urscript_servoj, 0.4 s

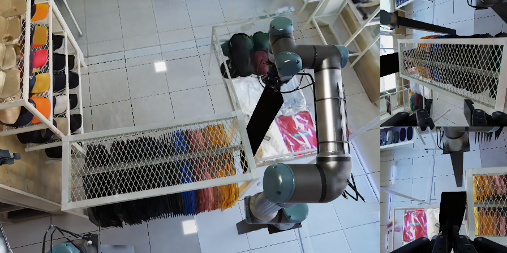R joints 79 -87 71 -64 -102 -7, 460 -491 1030, -21 -16 -96, 3 98 -17, 9. L joints 107 -104 94 -75 -130 17, 360 550 1045, 13 -64 -76, 1 76 -64, 49. Camera -63 -19 2039, 39 -8 -92, -20 -98 0
servoj([1.3780, -1.5146, 1.2447, -1.1186, -1.7759, -0.1222]) # right
rq_move(228) # right
servoj([1.8755, -1.8157, 1.6425, -1.3132, -2.2768, 0.2894]) # left
rq_move(112) # left

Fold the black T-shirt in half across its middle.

servoj([1.4447, -1.5120, 1.2812, -1.1665, -1.7494, -0.0569]) # right
rq_move(253) # right
rq_move(110) # left
